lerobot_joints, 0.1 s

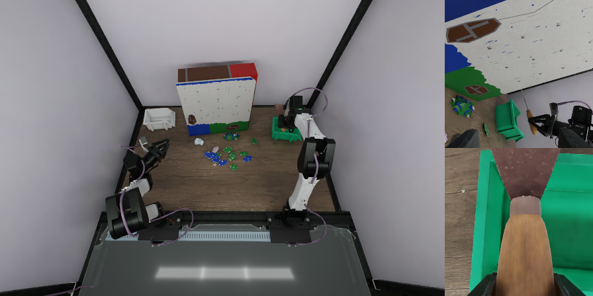R joints -4 111 92 -40 -2 2, 488 -334 138, 49 0 -87, -8 -100 -4, 28. L joints 19 70 15 57 55 -75, 316 271 215, 81 -59 1, -18 -24 95, 43. Camera -168 0 958, 52 1 -85, 0 -100 -1
{"right_j1.pos": -4.0, "right_j2.pos": 111.5, "right_j3.pos": 92.1, "right_j4.pos": -40.4, "right_j5.pos": -2.2, "right_j6.pos": 1.6, "right_grip.pos": 32, "left_j1.pos": 19.0, "left_j2.pos": 69.8, "left_j3.pos": 15.2, "left_j4.pos": 56.5, "left_j5.pos": 55.5, "left_j6.pos": -74.6, "left_grip.pos": 49}

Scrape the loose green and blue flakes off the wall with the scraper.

{"right_j1.pos": -6.0, "right_j2.pos": 112.9, "right_j3.pos": 96.3, "right_j4.pos": -43.2, "right_j5.pos": 1.3, "right_j6.pos": 1.8, "right_grip.pos": 0, "left_j1.pos": 19.0, "left_j2.pos": 69.8, "left_j3.pos": 15.2, "left_j4.pos": 56.5, "left_j5.pos": 55.5, "left_j6.pos": -74.6, "left_grip.pos": 50}
